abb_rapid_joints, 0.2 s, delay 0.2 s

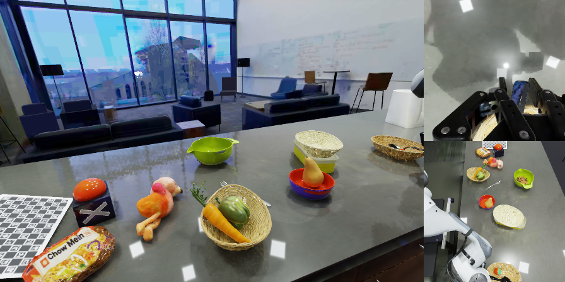R joints -30 17 -19 -117 6 127 -34, 375 -426 58, -9 4 -100, 32 95 1, 34. Camera 2 608 421, 88 -31 -35, -35 -93 -5
MoveAbsJ [-29.6,17.4,-19.2,-116.5,6.3,127.1,-34.2], vmax, fine, tool0;
g_MoveTo 34.1;

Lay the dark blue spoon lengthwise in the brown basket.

MoveAbsJ [-29.3,17.7,-19.4,-115.2,5.3,126.5,-33.8], vmax, fine, tool0;
g_MoveTo 34.0;
